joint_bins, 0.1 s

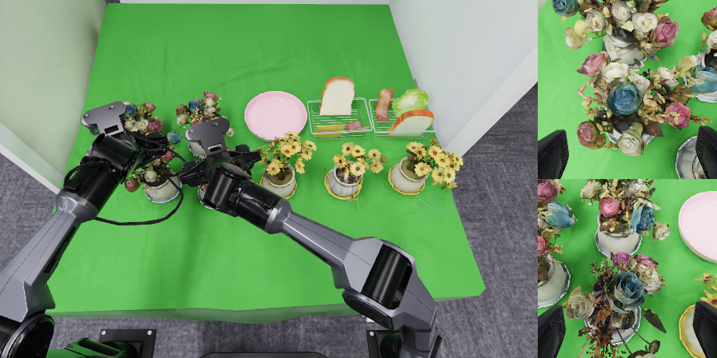R joints 58 118 -111 -36 57 50, 384 83 258, 68 20 -70, 30 -95 3, 84. L joints -16 90 -77 29 55 -54, 402 270 260, 56 25 -79, 41 -91 0, 84. Camera 12 -13 855, 47 -2 -88, -3 -100 1

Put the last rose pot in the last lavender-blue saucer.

done
